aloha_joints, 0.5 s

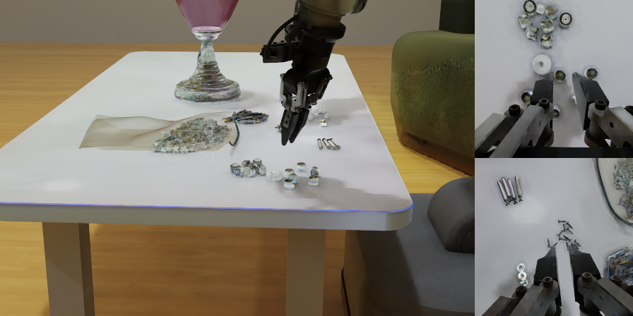R joints -75 50 1 106 -15 -15 -43, 257 -61 92, 15 60 -79, 99 -10 11, 13. L joints 63 -28 17 -108 -48 41 -8, 277 264 63, 23 -17 -96, -57 -82 0, 19. Camera 286 1347 365, 6 -95 -30, -100 -7 0
[1.102, -0.486, 0.291, -1.889, -0.839, 0.723, -0.134, 0.21, -1.307, 0.866, 0.010, 1.854, -0.255, -0.261, -0.756, 0.15]

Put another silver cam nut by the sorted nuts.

[1.057, -0.660, 0.255, -1.885, -1.562, 0.620, -0.909, 0.20, -1.281, 0.999, -0.037, 1.718, -0.210, 0.018, -0.689, 0.14]
